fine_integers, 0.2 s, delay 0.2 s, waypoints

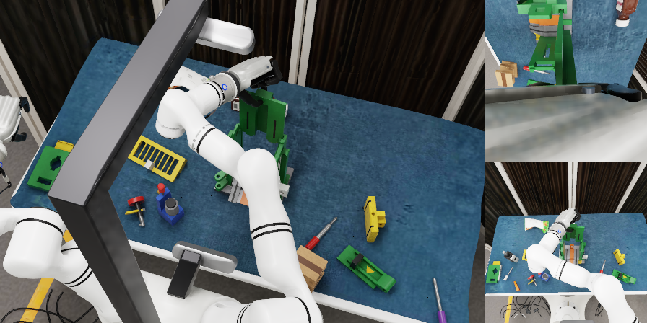R 519 -21 328, 0 -29 -96, 100 -4 1, 21, tips -14 80 138, -25 118 137, -27 81 80, -45 84 77, -63 89 72. L 316 493 271, 45 -10 -89, 88 20 43, 47, tips 12 71 142, 25 134 141, 30 85 81, 49 88 78, 67 93 74. Camera -295 -242 1502, 47 16 -87, 31 -95 0
51871,-2140,32816,21025,20169,-3013,2112,-1370,8024,13794,-2544,11850,13730,-2724,8063,8031,-4520,8413,7690,-6318,8859,7178,31587,49274,27076,17324,20659,3032,4698,1164,7140,14183,2482,13374,14123,3044,8528,8106,4879,8837,7845,6653,9321,7398

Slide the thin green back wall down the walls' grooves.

51876,-2175,31701,21111,20233,-3008,0,-1365,8007,13804,-2538,11802,13710,-2722,8063,8027,-4520,8413,7688,-6316,8859,7174,31547,49252,27083,17305,20653,3039,5147,1162,7241,14154,2482,13348,14119,3044,8528,8106,4878,8837,7840,6653,9321,7398
